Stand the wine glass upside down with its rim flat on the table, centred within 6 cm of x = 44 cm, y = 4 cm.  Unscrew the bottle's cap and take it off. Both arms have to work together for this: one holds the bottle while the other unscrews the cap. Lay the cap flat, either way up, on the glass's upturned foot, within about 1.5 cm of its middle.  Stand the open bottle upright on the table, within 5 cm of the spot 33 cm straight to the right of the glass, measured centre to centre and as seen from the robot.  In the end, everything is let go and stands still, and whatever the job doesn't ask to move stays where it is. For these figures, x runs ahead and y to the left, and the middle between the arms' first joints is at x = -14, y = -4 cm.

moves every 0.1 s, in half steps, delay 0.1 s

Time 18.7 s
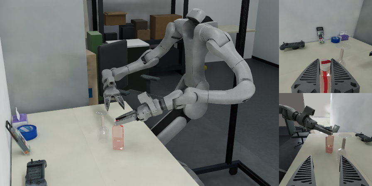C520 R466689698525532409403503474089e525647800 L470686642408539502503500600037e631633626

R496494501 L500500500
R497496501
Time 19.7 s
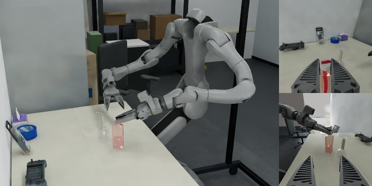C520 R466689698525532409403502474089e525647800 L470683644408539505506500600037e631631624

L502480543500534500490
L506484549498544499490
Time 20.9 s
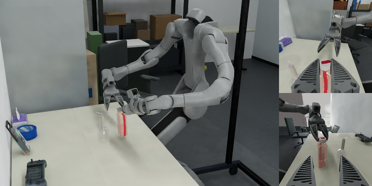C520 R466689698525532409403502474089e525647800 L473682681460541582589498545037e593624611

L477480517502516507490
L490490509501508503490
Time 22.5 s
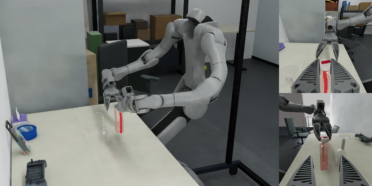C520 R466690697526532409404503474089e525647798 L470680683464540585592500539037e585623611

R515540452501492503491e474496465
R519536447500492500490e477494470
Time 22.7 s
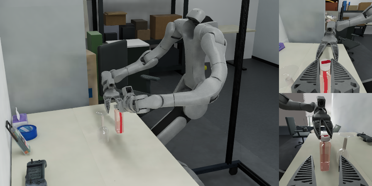C520 R470695692529533410405503470080e523647795 L470680683464540585592500539037e585623611

R502518452499498502495
R504514453499500502493
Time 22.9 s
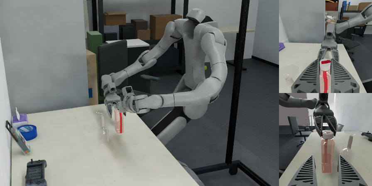C520 R469697688530532410405502469075e521646793 L470680683464540585592500539037e585623611

R514518454500498500495
R512516466
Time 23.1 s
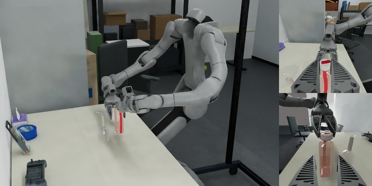C520 R471698683530532410405502469070e521647790 L470680683464540585592500539037e585623611

R507510475e493496502
R505508487501500503460e494494511
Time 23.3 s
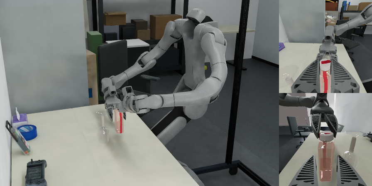C520 R473700680531532410405503468070e520647789 L470680683464540585592500539037e585623611

R489500500501502503460
R498500499500500500460
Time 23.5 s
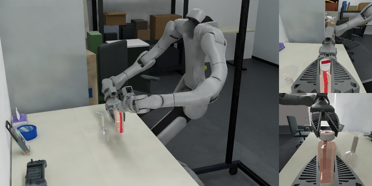C520 R472699680530532410405502469048e520646789 L470679683464539585592500539037e585623611

R498502499500500500460
R498502499502500501460
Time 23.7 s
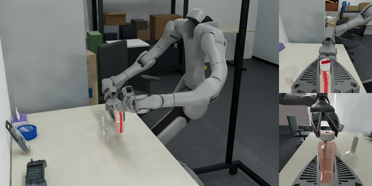C520 R472699680530532410405502469048e520646789 L470679683464539585592500539037e585623611

R498500499502500501460
R498500499
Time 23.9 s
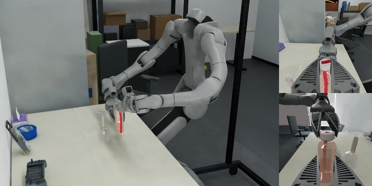C520 R472699680530533411405502469048e520646789 L470679683464539585592500539037e585623611

hold
hold
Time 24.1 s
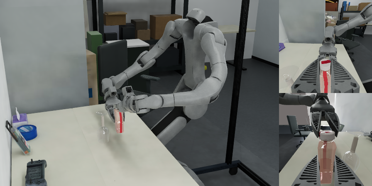C520 R472700680530533411405502469048e520646790 L470680683464539585592500539036e585623611

hold
R500500500500506500490 L500502500500496500490
R498500499500512500490 L500502500500490500490
R503504503501524498490 L504504501501478498490
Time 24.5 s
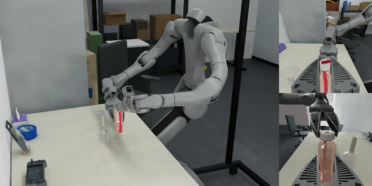C520 R471699679526533409404501473048e523647793 L469679683461539583591502542037e588623610

R505504504499534497490 L506504502501470498490
R516510510499538496490 L514510507501466496490
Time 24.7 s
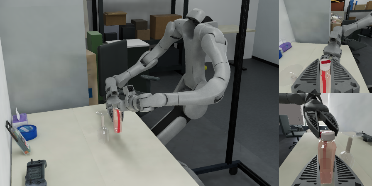C520 R469698679514532406401500485048e529648800 L467678682451539578585503552036e594623610

R517512511501540496490 L514514507502462494490
R517514511501540496490 L517516506502462494490
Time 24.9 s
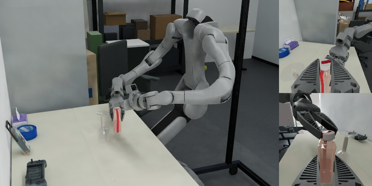C520 R468698679499532405400500501048e537649808 L467678682440539570577502564036e602623610

R520514509502538494490 L517516506501464496490
R516514508502540494490 L515514505501462496490
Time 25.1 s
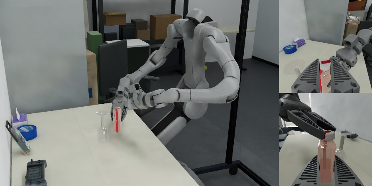C520 R469698679485532406401501516048e545649813 L468678682431539561567502574036e609623611

R514512507501540496490 L513512505501462496490
R512512507501538498490 L511510506501462496490
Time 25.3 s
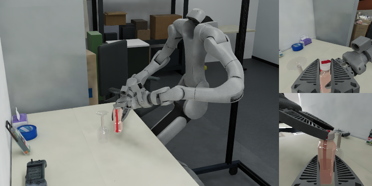C520 R469698679472532410405501530048e552650815 L468678682423539551556502583036e614625613

R509508503499538497490 L509506505503462497490
R509506503499528497490 L508498503503468497490
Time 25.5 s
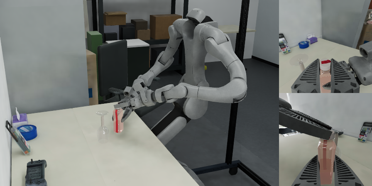C520 R469698679460532414410501543048e559651815 L468678682417538540544502590036e618628617

R510508501501518498490 L508496503501476496490
R506508502501508498490 L503488503501486498490e505512510
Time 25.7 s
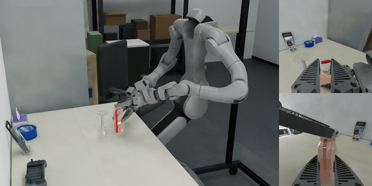C520 R469699679454532417413501549048e563651814 L469677682414539532535501594036e620631619

R506506502 L503482503
R504506501 L503486503
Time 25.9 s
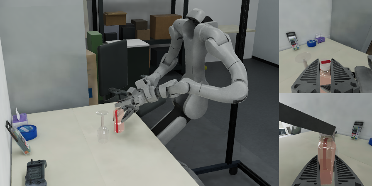C520 R470699680453532418413502550048e564652814 L469676682413539530533501594036e620631620

R504504501 L501490503
R504504501 L501496503
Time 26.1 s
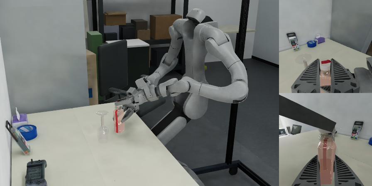C520 R470699680453532418413502550048e564651814 L469675682413539530533501594036e620631619

R504504501
hold
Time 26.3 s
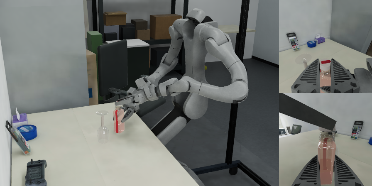C520 R470699680453532418413502550048e564651814 L469674682413539530533501594036e620631619

hold
hold
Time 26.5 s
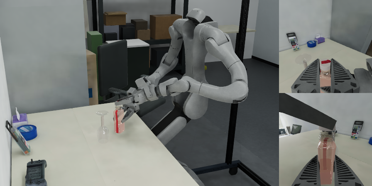C520 R470700680453533418413502550048e564651814 L469674682413539530533501594036e620631619

hold
R493498514
